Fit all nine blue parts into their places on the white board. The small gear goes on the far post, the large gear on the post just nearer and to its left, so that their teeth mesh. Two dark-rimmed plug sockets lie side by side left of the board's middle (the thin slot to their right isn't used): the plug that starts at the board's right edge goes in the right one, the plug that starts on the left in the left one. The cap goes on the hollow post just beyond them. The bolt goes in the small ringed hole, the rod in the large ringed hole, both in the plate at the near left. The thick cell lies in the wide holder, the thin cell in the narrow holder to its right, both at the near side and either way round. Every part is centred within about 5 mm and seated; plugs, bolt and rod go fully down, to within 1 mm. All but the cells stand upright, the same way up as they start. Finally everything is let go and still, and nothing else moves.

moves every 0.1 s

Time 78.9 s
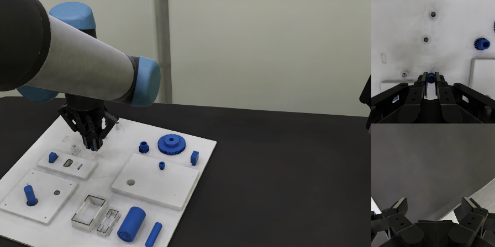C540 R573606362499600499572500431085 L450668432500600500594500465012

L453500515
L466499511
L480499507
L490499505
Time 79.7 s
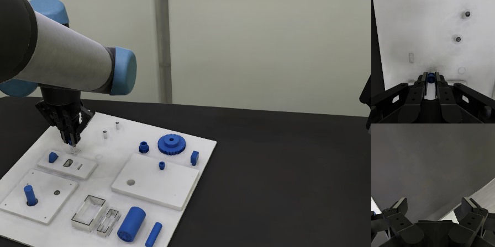C540 R573606362499600499572500431085 L439668436500600500594500465012

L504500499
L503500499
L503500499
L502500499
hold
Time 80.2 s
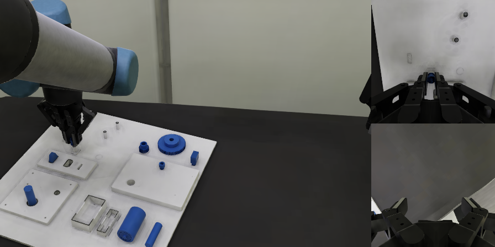C540 R573606362499600499572500431085 L440668436500600500594500465012

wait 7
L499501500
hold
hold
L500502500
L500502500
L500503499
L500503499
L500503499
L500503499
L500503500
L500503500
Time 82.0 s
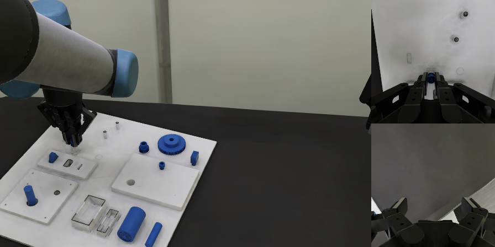C540 R573606362499600499572500431085 L440668436500600500594500465012

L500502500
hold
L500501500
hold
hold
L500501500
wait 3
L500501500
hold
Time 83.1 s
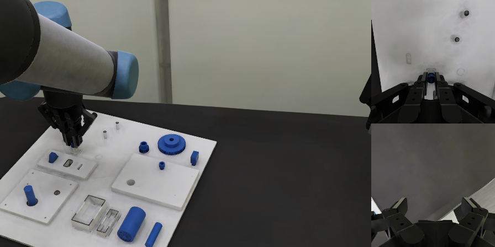C540 R573606362499600499572500431085 L440669436500600500594500465012

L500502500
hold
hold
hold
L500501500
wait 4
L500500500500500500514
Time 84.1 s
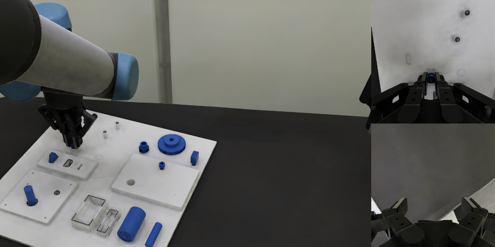C540 R573606362499600499572500431085 L440670436500600500594500465012

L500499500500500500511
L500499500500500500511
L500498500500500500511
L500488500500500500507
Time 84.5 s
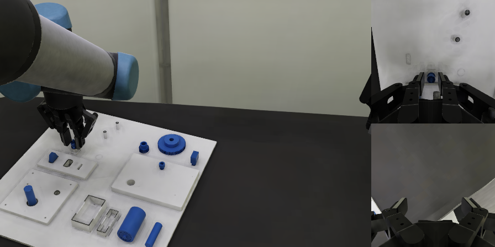C540 R573606362499600499572500431085 L440670436500600500594500465023

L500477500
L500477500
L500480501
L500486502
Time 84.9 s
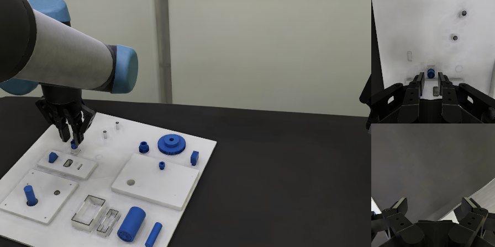C540 R573606362499600499572500431085 L440666435500600499594500465023

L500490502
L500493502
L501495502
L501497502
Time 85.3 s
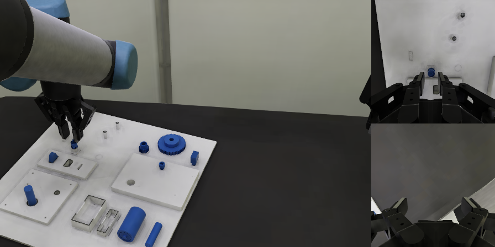C540 R573606362499600499572500431085 L440664435500600500594500465023

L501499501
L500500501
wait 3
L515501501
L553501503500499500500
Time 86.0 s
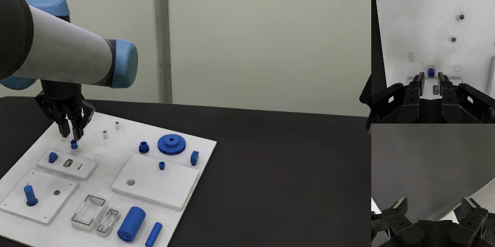C540 R573606362499600499572500431085 L441664436500600500594500465023

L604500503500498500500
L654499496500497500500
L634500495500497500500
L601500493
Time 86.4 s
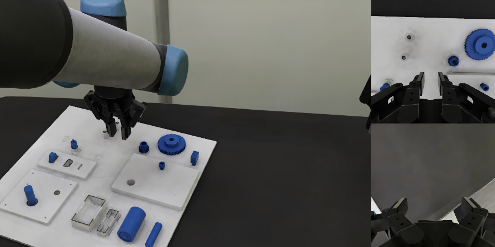C540 R573606362499600499572500431085 L469663435500600500594500467023

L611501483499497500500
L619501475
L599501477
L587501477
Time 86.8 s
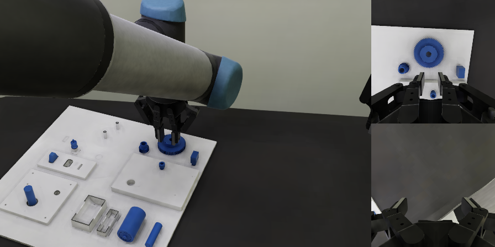C540 R573606362499600499572500431085 L494663430500600500595500469023

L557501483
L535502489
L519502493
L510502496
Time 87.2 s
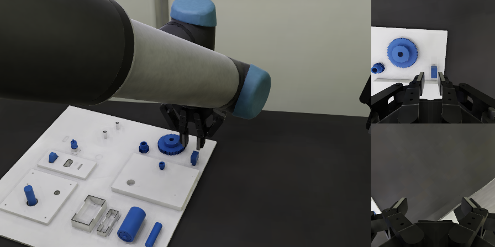C540 R573606362499600499572500431085 L504662427500600500595500469023

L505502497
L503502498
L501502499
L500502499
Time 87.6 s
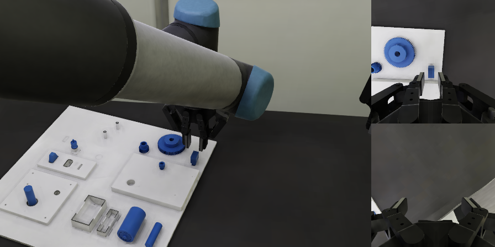C540 R573606362499600499572500431085 L505663427500600500595500469023

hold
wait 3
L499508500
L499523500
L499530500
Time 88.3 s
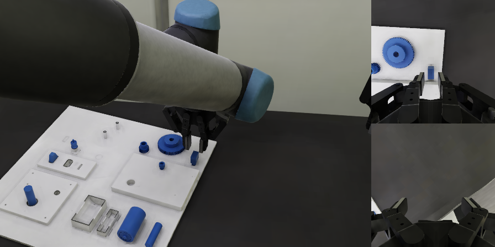C540 R573606362499600499572500431085 L506665427500600500595500469023

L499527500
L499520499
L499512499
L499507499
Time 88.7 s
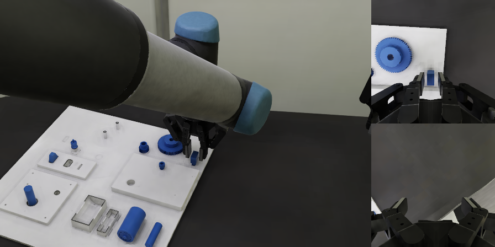C540 R573606362499600499572500431085 L506670427500600500595500469023

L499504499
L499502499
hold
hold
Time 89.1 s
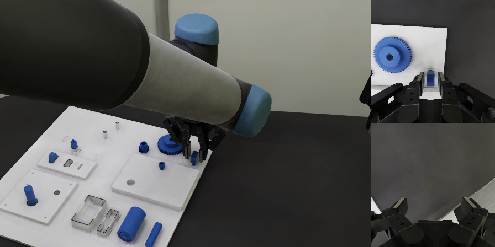C540 R573606362499600499572500431085 L505671426500600500595500469023

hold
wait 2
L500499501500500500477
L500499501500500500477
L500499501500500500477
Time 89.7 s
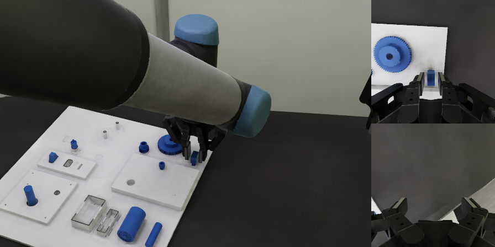C540 R573606362499600499572500431085 L505671426500600499595500469018

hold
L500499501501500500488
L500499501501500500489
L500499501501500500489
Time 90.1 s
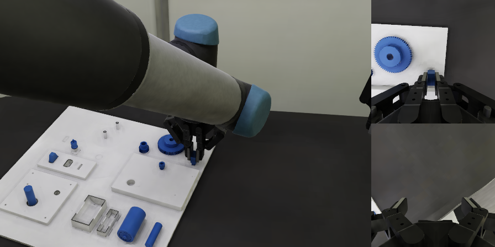C540 R573606362499600499572500431085 L505671426500600500595500469011

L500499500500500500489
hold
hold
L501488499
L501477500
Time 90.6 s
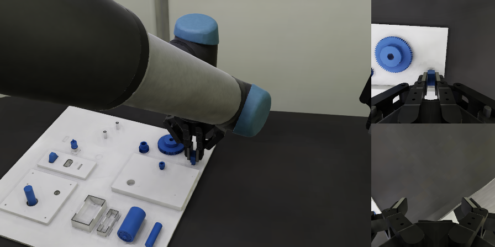C540 R573606362499600499572500431085 L505670426500600500595500469011

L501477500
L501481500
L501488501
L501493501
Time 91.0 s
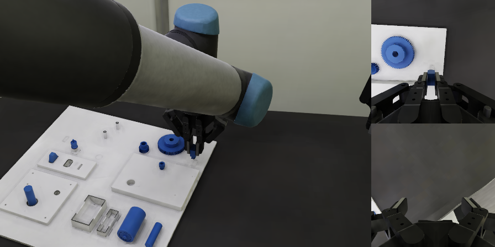C540 R573606362499600499572500431085 L505666426500600499595500469011

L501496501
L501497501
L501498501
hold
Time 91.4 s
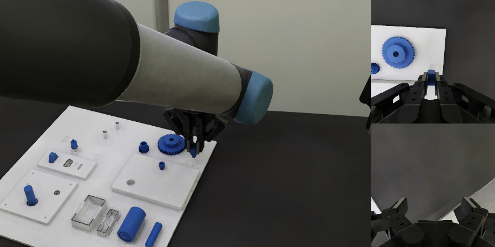C540 R573606362499600499572500431085 L505665426500600500595500469011

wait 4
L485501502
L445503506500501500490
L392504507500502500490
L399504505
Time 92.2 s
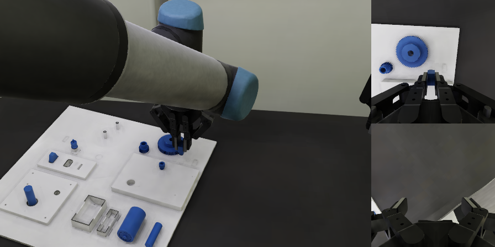C540 R573606362499600499572500431085 L495665428500600500595500469011

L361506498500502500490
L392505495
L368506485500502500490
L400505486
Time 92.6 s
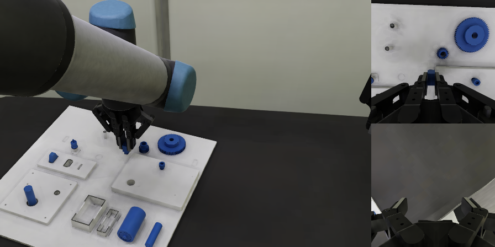C540 R573606362499600499572500431085 L466666429500600500594500467011

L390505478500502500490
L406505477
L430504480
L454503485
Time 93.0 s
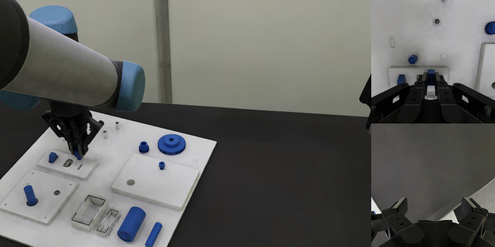C540 R573606362499600499572500431085 L443667426500600500594500466011

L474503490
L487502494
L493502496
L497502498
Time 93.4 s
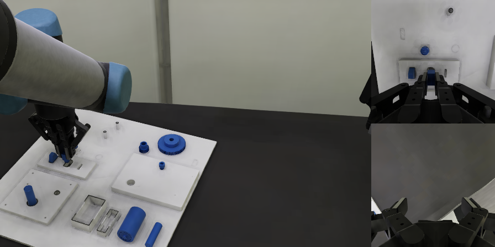C540 R573606362499600499572500431085 L438667424500600500594500466011

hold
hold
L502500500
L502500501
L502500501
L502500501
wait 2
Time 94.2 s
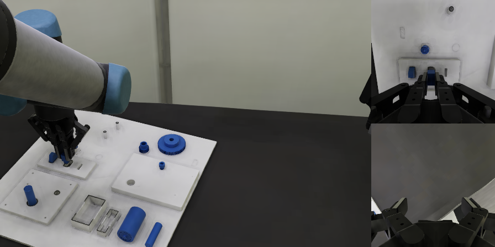C540 R573606362499600499572500431085 L438667424500600500594500466011

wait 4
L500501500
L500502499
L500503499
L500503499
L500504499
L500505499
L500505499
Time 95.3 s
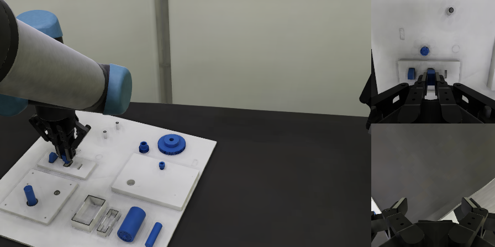C540 R573606362499600499572500431085 L439668424500600500594500466011

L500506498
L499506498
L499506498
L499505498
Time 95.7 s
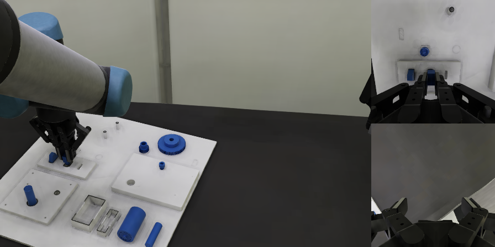C540 R573606362499600499572500431085 L439669424500600500594500466011

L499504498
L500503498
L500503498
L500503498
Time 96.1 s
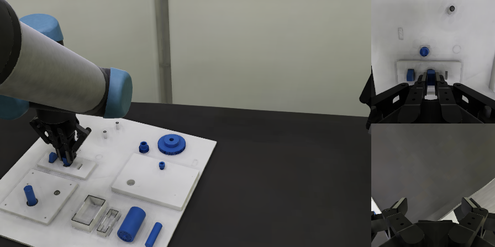C540 R573606362499600499572500431085 L439670424500600500594500466011

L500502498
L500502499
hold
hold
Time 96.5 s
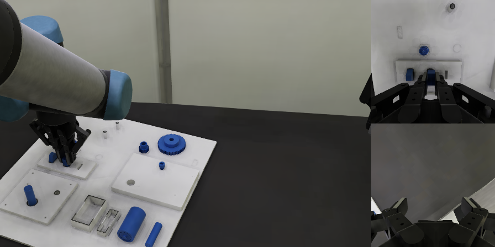C540 R573606362499600499572500431085 L438670424500600500594500466011

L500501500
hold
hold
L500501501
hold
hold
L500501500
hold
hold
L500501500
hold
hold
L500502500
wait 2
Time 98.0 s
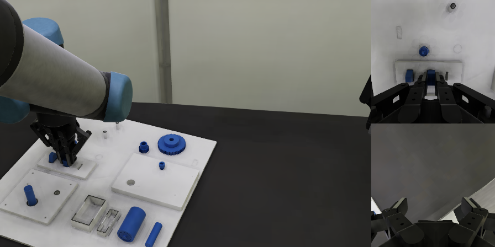C540 R573606362499600499572500431085 L438671424500600500594500466011

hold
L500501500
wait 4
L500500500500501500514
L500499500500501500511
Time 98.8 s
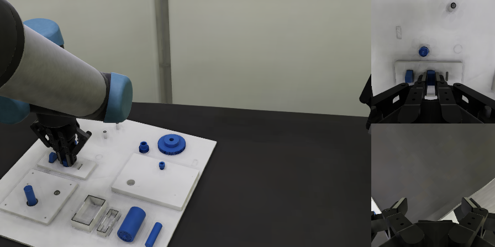C540 R573606362499600499572500431085 L438672424500600500594500466011

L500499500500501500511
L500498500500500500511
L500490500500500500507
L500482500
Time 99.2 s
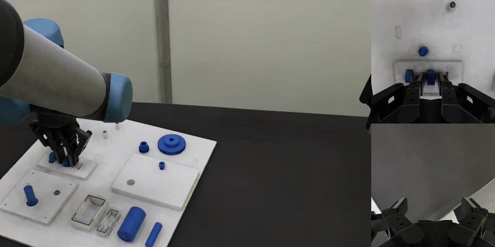C540 R573606362499600499572500431085 L438671424500600500594500465022

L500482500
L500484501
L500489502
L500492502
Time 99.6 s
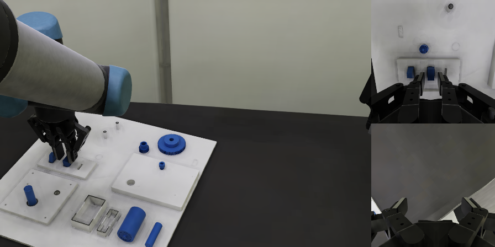C540 R573606362499600499572500431085 L438668423500600499594500465022

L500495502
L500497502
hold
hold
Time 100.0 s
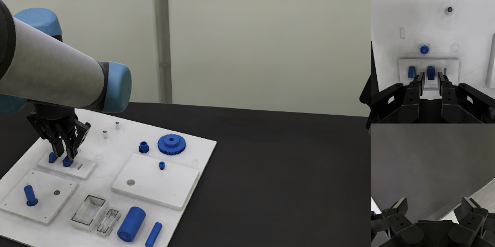C540 R573606362499600499572500431085 L438667424500600500594500465022

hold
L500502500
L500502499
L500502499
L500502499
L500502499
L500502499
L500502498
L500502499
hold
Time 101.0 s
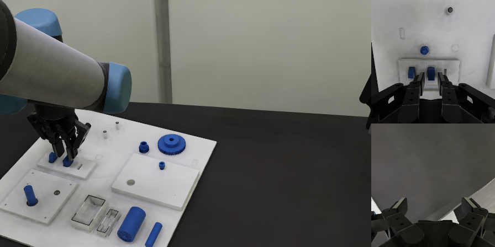C540 R573606362499600499572500431085 L439667424500600500594500465022

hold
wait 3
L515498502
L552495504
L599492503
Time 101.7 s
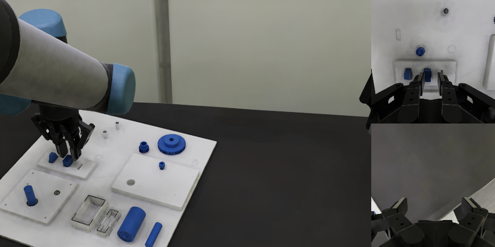C540 R573606362499600499572500431085 L443667424500600500594500465022

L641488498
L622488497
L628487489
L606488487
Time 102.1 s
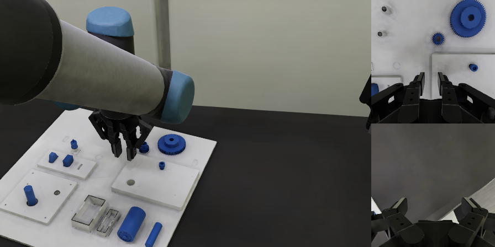C540 R573606362499600499572500431085 L472665422500600499594500465022

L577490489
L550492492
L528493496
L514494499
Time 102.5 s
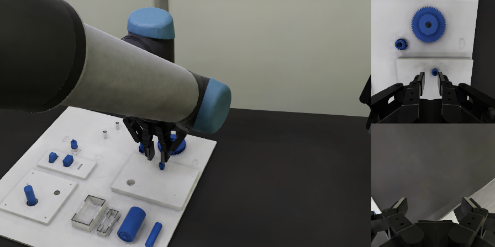C540 R573606362499600499572500431085 L487664419500600499594500465022

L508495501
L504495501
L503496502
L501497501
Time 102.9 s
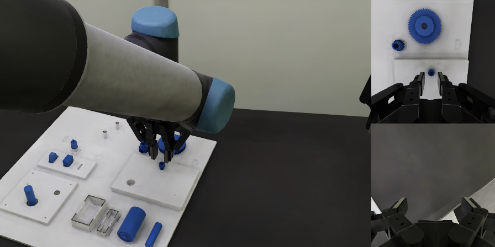C540 R573606362499600499572500431085 L488663419500600500594500465022

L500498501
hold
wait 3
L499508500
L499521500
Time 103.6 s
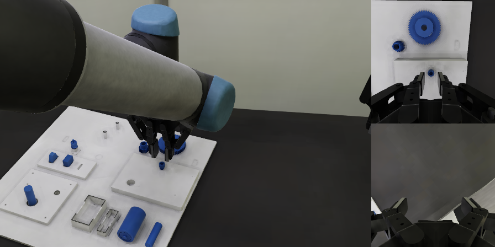C540 R573606362499600499572500431085 L489663419500600500594500465022

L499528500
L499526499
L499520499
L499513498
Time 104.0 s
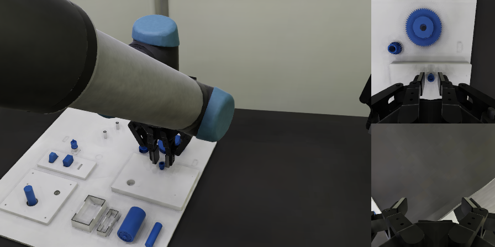C540 R573606362499600499572500431085 L489668420500600500594500465022

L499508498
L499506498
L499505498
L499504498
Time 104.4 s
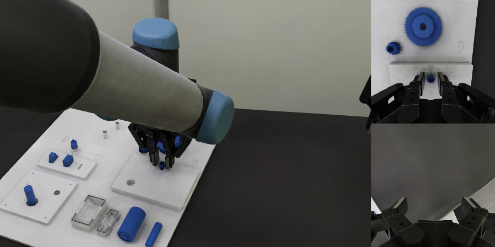C540 R573606362499600499572500431085 L489669420500600500594500465022

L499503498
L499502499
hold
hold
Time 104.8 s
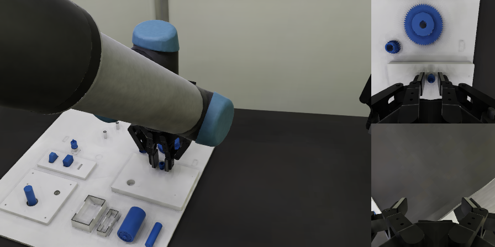C540 R573606362499600499572500431085 L488670419500600500594500465022

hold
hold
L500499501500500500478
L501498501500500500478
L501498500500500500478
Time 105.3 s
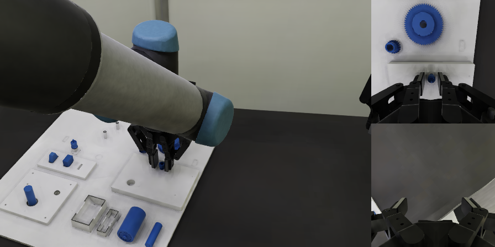C540 R573606362499600499572500431085 L488670419500600500594500465017

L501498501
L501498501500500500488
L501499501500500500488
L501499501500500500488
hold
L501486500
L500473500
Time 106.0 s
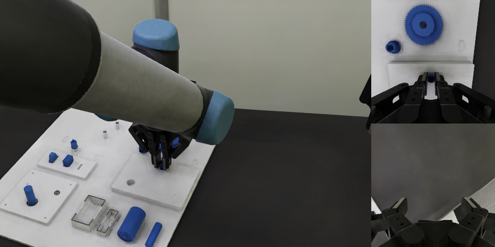C540 R573606362499600499572500431085 L488669419500600499594500465011

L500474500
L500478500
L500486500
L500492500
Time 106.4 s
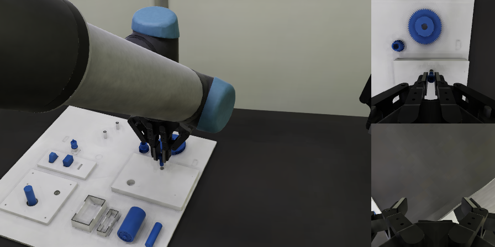C540 R573606362499600499572500431085 L488664419500600499594500465011

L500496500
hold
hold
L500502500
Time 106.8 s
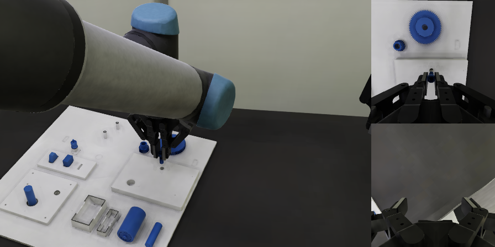C540 R573606362499600499572500431085 L488662419500600500594500465011

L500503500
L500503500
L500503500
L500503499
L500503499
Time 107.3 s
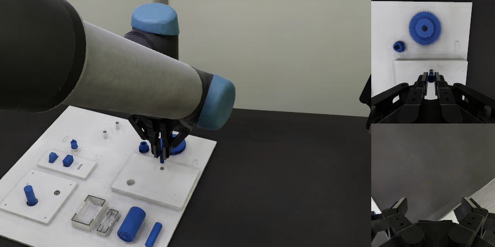C540 R573606362499600499572500431085 L488663420500600500594500465011

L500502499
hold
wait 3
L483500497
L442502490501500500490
